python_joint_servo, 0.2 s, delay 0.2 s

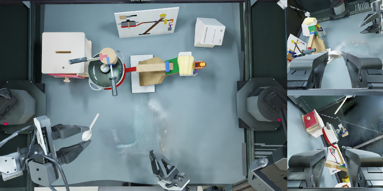R joints 47 37 5 -86 102 67, -153 -38 172, 80 59 8, 19 -37 91, 25. L joints -41 -31 35 55 57 -55, -76 144 298, 20 -82 -53, -96 -6 -28, 27. Camera 0 2 848, 5 -1 -100, -1 -100 1
right.servo_j([0.820, 0.651, 0.083, -1.500, 1.782, 1.164])
right.gripper.move(0.025)
left.servo_j([-0.708, -0.539, 0.615, 0.956, 1.003, -0.952])
left.gripper.move(0.027)

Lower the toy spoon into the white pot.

right.servo_j([0.820, 0.667, 0.083, -1.497, 1.781, 1.157])
right.gripper.move(0.026)
left.servo_j([-0.750, -0.697, 0.645, 0.864, 1.128, -1.138])
left.gripper.move(0.020)
